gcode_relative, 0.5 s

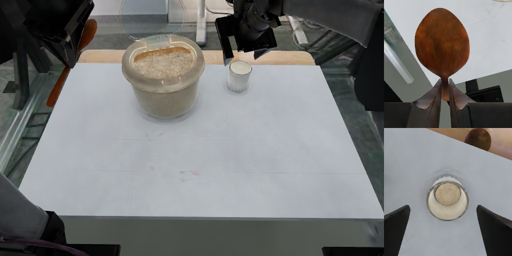R 504 -66 105, 53 17 -83, 32 -95 1, 86. L 306 291 248, 30 -5 -95, -38 -92 -7, 9. Camera -102 63 563, 62 0 -79, 1 -100 1

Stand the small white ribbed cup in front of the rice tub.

T1 G91 G1 X12.5 Y-2.6 Z-27.8 A0.6 B-0.5 C-1.0 S86.9
T2 G91 G1 X0.0 Y0.0 Z0.0 A0.0 B0.0 C0.0 S0.0
